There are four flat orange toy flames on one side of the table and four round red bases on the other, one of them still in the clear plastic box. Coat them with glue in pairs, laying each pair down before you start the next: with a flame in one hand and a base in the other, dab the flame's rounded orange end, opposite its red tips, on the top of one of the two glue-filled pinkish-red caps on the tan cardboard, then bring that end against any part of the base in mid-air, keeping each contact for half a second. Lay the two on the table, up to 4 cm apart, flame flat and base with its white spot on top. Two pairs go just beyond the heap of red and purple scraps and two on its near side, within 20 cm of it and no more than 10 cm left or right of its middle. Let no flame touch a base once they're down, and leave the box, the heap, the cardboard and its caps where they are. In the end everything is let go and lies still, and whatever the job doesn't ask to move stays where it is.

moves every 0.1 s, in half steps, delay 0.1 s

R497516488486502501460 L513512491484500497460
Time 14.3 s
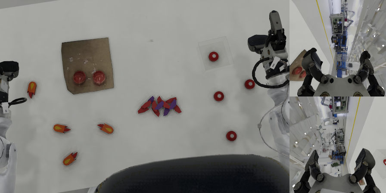C580 R575715341482509598499600490121e600697201 L411708319493510599501401510120e419690177

R494530473474502502460 L525524482468498494460
R489542457460504503460 L553540462453500491460
R490554449448504502460 L574558447441500488460
R486552445446502504471 L589566438437502487465
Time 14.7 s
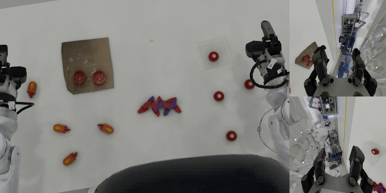C580 R573726333484538591497592461063e600697198 L420719312493544590495410544062e421690177

R486550447445502506485 L593564438437504485479
R486550449445502508500 L592564442437504485493
R485546453447500508500 L590562444439504486500
R487546453449498508500 L590564444439512486500
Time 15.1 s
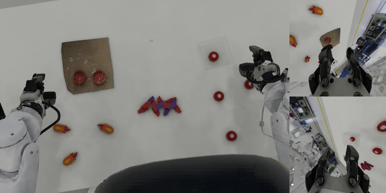C580 R570739321482572567493568427049e600697201 L438732299502579562486439578042e421692184

R487550453449498510500e570476557 L587582428427516489500e393454617
R492556449445494508500 L596594417421532486500e398442637
R492562443441492508500e602444588 L599598409417544486500e408426658
R494566439439490508500e584440592 L585596410431558489500e413400672
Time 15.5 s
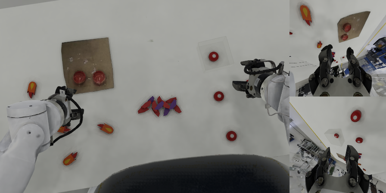C580 R565751308471590532491530405049e611691214 L461748285524596517501482598042e406682206

R498566440439490508500e563442595 L568588425449568490500e441386678
R503552458456492505500 L538568445469560492500e470400644
R502538470468494504500 L519550461480552493500e494422614
R499522484484496503500e515474537 L493526485492528499500
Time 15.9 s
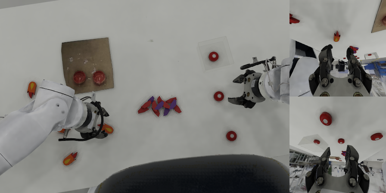C580 R564760299465594503494501400049e619684226 L471759275533594489534499594042e399670226

R506508498e511484517 L492508499500508504500
R506500502
hold
hold
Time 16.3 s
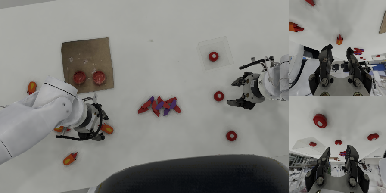C580 R564760299465594502495500400049e620682229 L469760275531594487537500593042e399667232

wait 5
R486508499 L498510504500502500500
R472516500 L494522506500504500500
R462524501e488504523 L490530505500506500500
R464530501e490498527 L492532501498508500500e512484531
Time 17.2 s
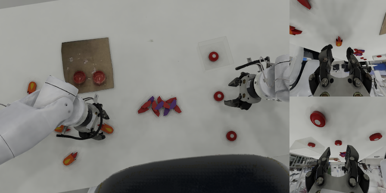C580 R559764299465594502495500400049e618683231 L469764275531594486541500591042e401667234

R478536500 L498532500498508502500e513482537
R482538501 L498530502500508504500
R486530499e495496520 L502524498
R490520499e504486522 L502518498
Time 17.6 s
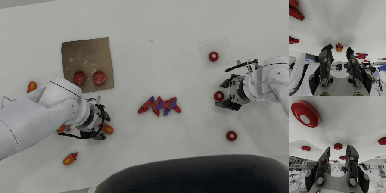C580 R556770299465594502495500400049e617684234 L470769275530594485544500590042e403665238

R502508500500498498460 L500512498500500500460e504480522
R500502502500500500460 L498506498500500500460e502474526
R500502500498500500465 L492500503502502502471
R500502498498500500473e505492508 L496500504502500502479
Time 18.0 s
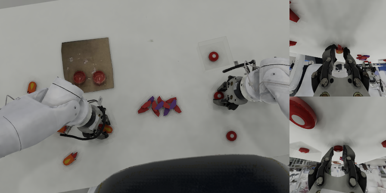C580 R556771300466594502495500400028e617682236 L470771275530594485544500590021e404663241

R498502498500500500473e505492508 L498500500500500500479
R500502498500500500473 L498500500500500500479
hold
hold
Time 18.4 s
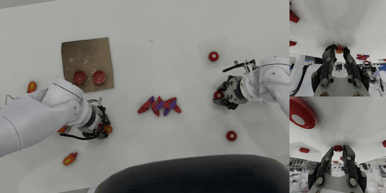C580 R556771300465594502495500400028e618681237 L470771275530594485544500590021e404663241

hold
hold
R498482498 L498482502
R496464500 L498462506
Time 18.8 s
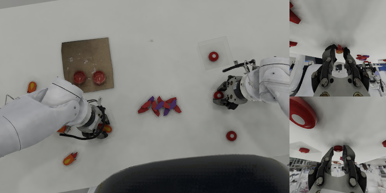C580 R556771299466594501495499400028e618681238 L470770274530594485544501590021e404662242

R477448514502492502490 L491450547504492506490
R462444527504484504490e497480538 L482450583509484515490e506460534
R445452534504476506490e484482555 L476462607514474527490e525464548
R443464534502470506490 L468476612514468535490
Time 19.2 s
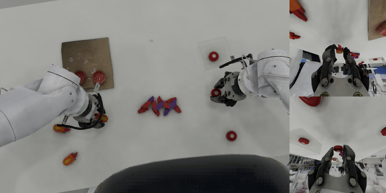C580 R550762302464593497505499400028e617678243 L465761288520598492533501595021e406658246

R437472538501468508490 L472486610511466537490
R435476539501468508490 L472488614509464537490
R439478540502468506490 L481500597508472531490
R445480542502468504490 L484512581506478525490
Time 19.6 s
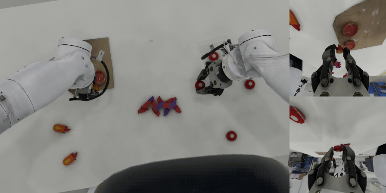C580 R537758307460591487528499404028e609672258 L459760308495600500509501600021e416657254

R447480542500466504490e431416601 L493522542501488512490
R447480542500466502490e413420592 L499526512
R461484539502474500490 L498520498e512496507
R468488532504480500490 L500510498e507490509
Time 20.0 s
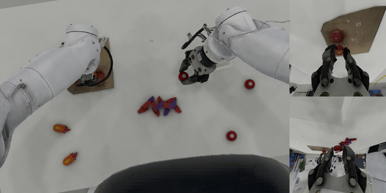C580 R526755313460589477548499412028e597659274 L458764313491600500504501600021e425659258

R485494517502490500490
R493494508e479474517
Re487472513
R500496504 L500504500
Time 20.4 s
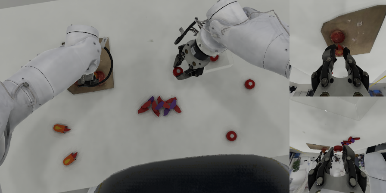C580 R524755315461589476551499414028e590655279 L458764314490600500504501600021e425657259

R498496502
R494496502 Le504488506
Re485476511 L506486498e497478510
Re481472513 L510468497
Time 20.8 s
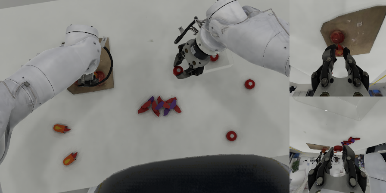C580 R523755315461589476551500414028e589653280 L459762313490599499504501600021e426656260

R506498504 L554466496501496490490
R500498502 L595474495501490480490
L621488491502484468490
Re481476511 L625498489503480460490
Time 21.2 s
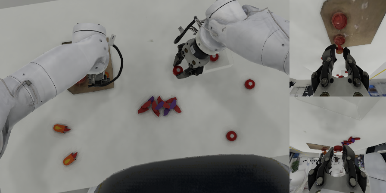C580 R524755315461589476552500415028e587650281 L474758313503600501496500600021e426655260

Re479474511 L621504487503478458490
R506500502 L621504487503478458490
L621500491505480458490e508550476
L621496495507480458490e510554473
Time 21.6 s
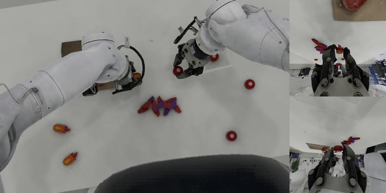C580 R524754315461589476552500415028e585647282 L500759311534594508478499598021e427662257

Re481482507 L594490499507482464490
Re477478508 L564488503506486474490
R504500502 L530492506503492486490
L510496501
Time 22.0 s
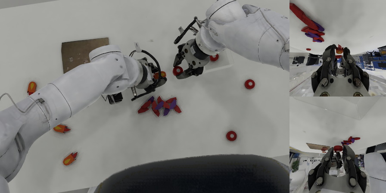C580 R524754315461589476552500415028e584646283 L511757312547587514470500595021e428667254

L504498502
L504498502
L504498500
L504496500
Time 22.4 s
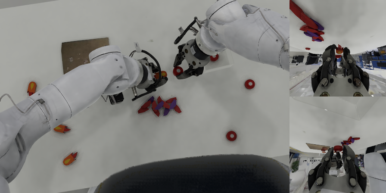C580 R524755315461589476552500415028e583645283 L511758312547587515470500595021e428668254

L504498500
L502498500
hold
hold
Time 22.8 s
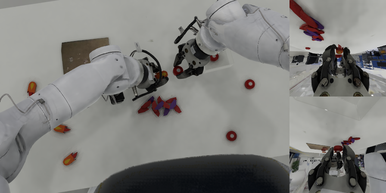C580 R524754315461589476552500414028e583645283 L511757312547587514470500595021e428668254

hold
L508494503
L516486503
L522486508
L521490510
Re484486505 L512496507
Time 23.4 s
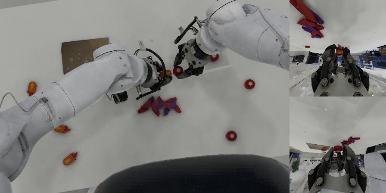C580 R524755315461589476552500414028e583645283 L515755312547587514471501596021e430668255

Re482484505 L506496504
L504496504
L504496504
L504496502
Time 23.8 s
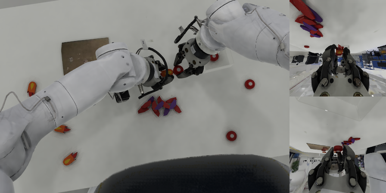C580 R524754316461589477552500414028e581643283 L515755313547587514470500595021e431668255

L506496502
Re482488505 L504496502
Re480486505 L504498502
R510500501 L492506503498480506490
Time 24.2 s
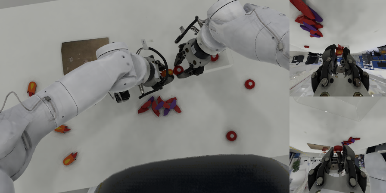C580 R524754315461589476552500415028e580642284 L515755314546588516467500594021e432668255

R520500503 L480514505495462512490
R532504506 L491540511489442519490
R538506507 L504564526482424525490
R534506500502522496490 L515562515483434519490e609538490
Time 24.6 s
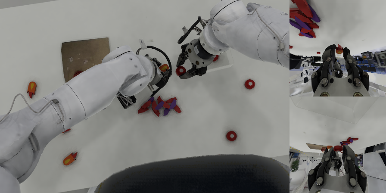C580 R527755315461589476552500415028e583641283 L514761318527593524434500575021e438671254

R532506494502540494490 L504556504485448513490e591528484
R527504484501564492490 L492546495490472505490
R525506484503582490490 L494530494494492502490
R524506474499586490490 L490518495498498502514
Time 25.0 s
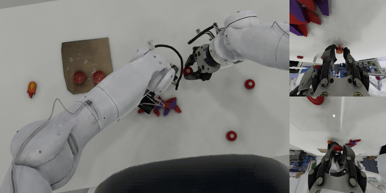C580 R532756315460591497511501401028e593638281 L515769319517596523419500559021e452675253

R522506472497586490490 L494510496498500502511
R520508471495570492490e567534465 L494506496498500502509
R520510469494554494490e563548462 L494506496
R495518486496532500490 L490486493
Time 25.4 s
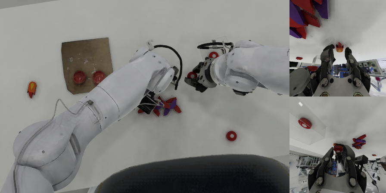C580 R536757311468594515460501408028e603641277 L515769319517596523419501558031e451675253

R466526496496508500490 L487468491
R451538515e461554509 L450462472496512506510
R447548518e456568505 L416466448489524509510
R461554507 L386484434485538515507
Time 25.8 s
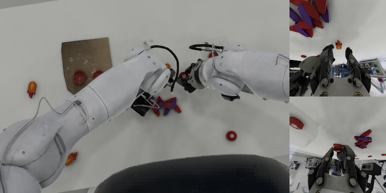C580 R526762313468594515457500410028e601650276 L506762313516597518423501564040e441673253

R480554501 L385494428483546519500e411488484
R500542500e491544487 L381500425482548525500e423488480
R504530496e503540482 L385500426482548525500
R506518494498504500514 L381500425486550527500
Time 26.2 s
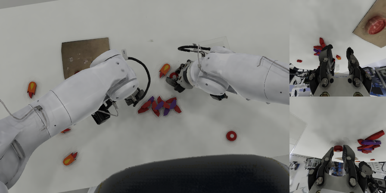C580 R522769313468594515457500410028e597659275 L481761297502600500454500589041e421669249

R506512494498502498513 L377500427490548529500
R508508499500500498511 L379502425490548529500
R508506499e509520487 L381502425492550529500
R506506496e511524483 L383500427496550530500
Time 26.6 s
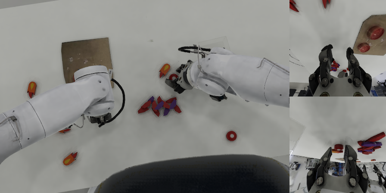C580 R523769314468594515458501409039e598661273 L460761285484599498483499599041e411664246

R505510492 L389500426496550530500
R502506496 L418500442498540526500
R504502502 L443500460499530520500
R504500502 L471500480499516510500e492484503
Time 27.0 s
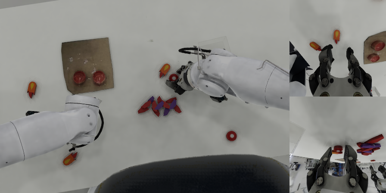C580 R523770313468594515457499410039e599663272 L444760274467594505513500599041e403660242

Re507514488 L485502491500504504500e498488506
Re505512490 L494500500
L496502496
L496502496
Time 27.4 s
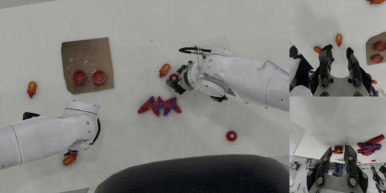C580 R523771313469594515457500410039e599664271 L443760273466594505514500599041e402658242

L496502498
L496502498
hold
hold
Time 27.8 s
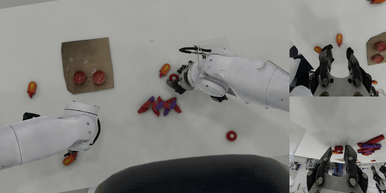C580 R523770313469594515457500410039e599664271 L442761273466594505515500599041e402659242

hold
R502482496 L496508500
R506464494 L492518501500502500500
R532456470500496500509 L492522499498504500500
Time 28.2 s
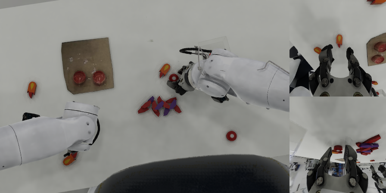C580 R524768312469594514457500410039e603663269 L441762273466594506515499599041e402659242

R558460444500492500509e581478458 L494522498
R582478426500486500506e590482444 L494522500500504500500e509496511
R580490418500480502500 L494522500500506500500e507496511
R582498416498480500500 L492520503
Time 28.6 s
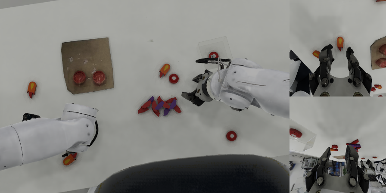C580 R538762299467594512467501406048e617658261 L440767273466594506518500598041e403659243

R582500414498480500500 L494520504
R582496418500480500500 L494520500
R584496416498480500500 L496516500
R582498418498480500500 L498510500500502500460
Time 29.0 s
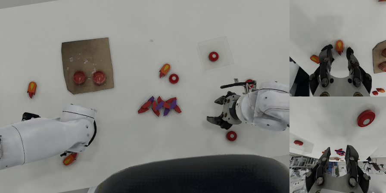C580 R555762282466594506482500402048e630651249 L438770274466594507518500598041e404660243

R582498422500480500500 L502504500500502500460
R561498438500484500500 L502502498498502500471
R543500455498488500500 L502502498498502500479
R518500477498494500500 L502500498500500500479
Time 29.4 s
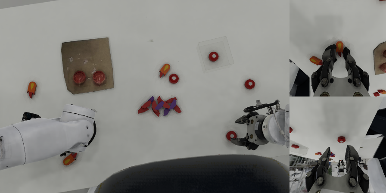C580 R568761270466594502495500400048e637646239 L438771274465594507520500598021e404660243

R507500492 L502500498500500500479
hold
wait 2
R492516497 L504482502
R486530499 L506464504
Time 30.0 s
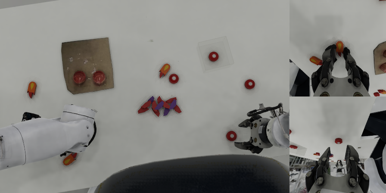C580 R568762270466594502495500400048e637646239 L439770273465594506520501598021e404659244

R482542497 L522454536501520492490
R484546499 L540452561499540486490
R488536497 L547462578493562481490
R494522498 L550476580490578477490
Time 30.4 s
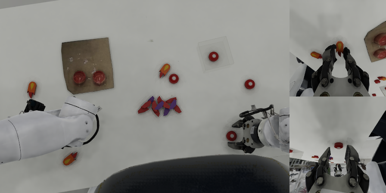C580 R565770269466594501495500400048e634650243 L448762283481597511554501584021e405653248

R496510498500500500460 L546482580485582479490
R500506500500500500460 L547486578481584483490e559424574
R500502500500500500465 L548486584477594486490e601414595
R500502500500500500474 L547484594473606490490e635424596
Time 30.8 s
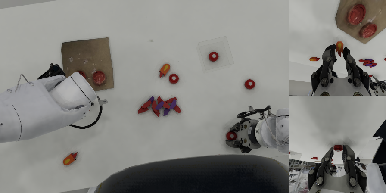C580 R564771269466594501495500400028e633651244 L458761293498600507584498555021e412646255

R498484500500500500474 L537494593474598496490e645458579
R496464502500500500474 L530504588476590502490e650496561
R470450522500496502490 L510510563485558507490e608516534
R447446540502492504490 L497516536496522506490e553524510
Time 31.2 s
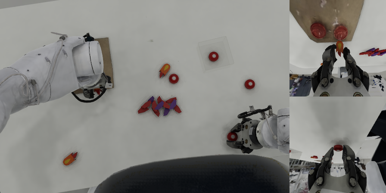C580 R563766270466594500496498400028e633650244 L466762306501600493600499507021e430642266

R426458555504486506490 L493518508
R422474555501482508490 L498510502
R420484558501480508490 L498506502
R421488561501482508490e454530551 L498504500
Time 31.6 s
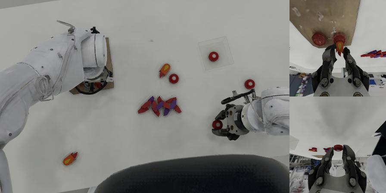C580 R548760279462592496508499400028e627652252 L465764307501600492600500506021e435644267

R419490560501482508490e450532549 L498504500
R422492557502482506490 L498504500
R422492555500482506490 L498504500
R422488559499482508490 L498504500
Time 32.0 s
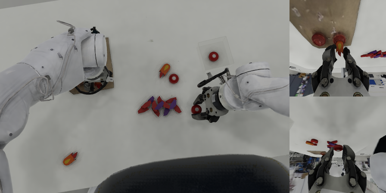C580 R533758290459591490521499402028e616657263 L465764307501600492600500506021e435644267

R421488561499482508490 L500488498
R421490561500482506490 L504470498
R422490559502482506490 L522470498514516499490
R422490559502484506490 L540478497526532500490
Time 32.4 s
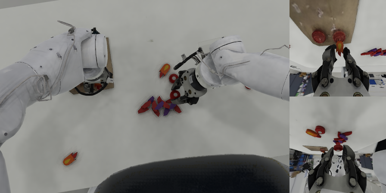C580 R517757300456588483535499406028e601660272 L466761307499600496600501502021e434641267

R424490557500484506490 L553492482536552495490
R424490557498482506490 L553502484545568489490
R443492546500486506490 L550506477543572483490
R457494535500490504490 L552506480544570479490
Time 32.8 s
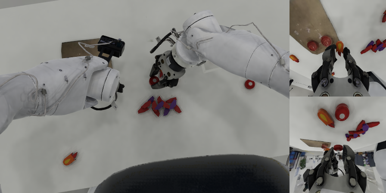C580 R503755310455586476546500411028e584661278 L478761305512596525591500458021e430636266

R483498519e457480515 L549502487540568473490e467514488
R493500510e477472514 L551500492534568468490e469522488
R508502507 L538494503526554472490
R504500504 L529488512518540477490
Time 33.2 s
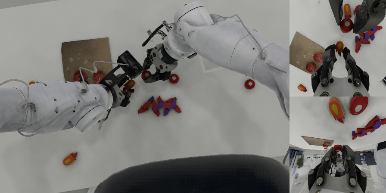C580 R501755312455586475548499412028e576659280 L489760304546581535561500420021e426638265

L513490515511520489490
Re498490504 L499498508504504498490
Re498490504
hold
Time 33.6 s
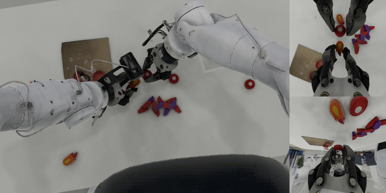C580 R501755312455586475548499412028e576658280 L491759305553577534554501416021e426639265

hold
hold
L508494507
L515492511
L519488513
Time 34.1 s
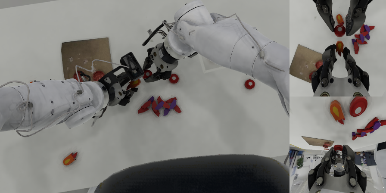C580 R501755312455586475548499412028e575657281 L492758306553578534554501416021e426639265

Re493482508 L517486515
Re491478507 L511490511
L509490509
L507492509
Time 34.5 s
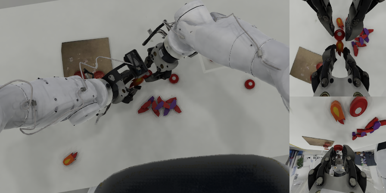C580 R501755313455586475548500412028e575655281 L493758307553578534554501416021e427639265

L507492509
L510492507
Re487478507 L507492509
Re485476507 L507492509
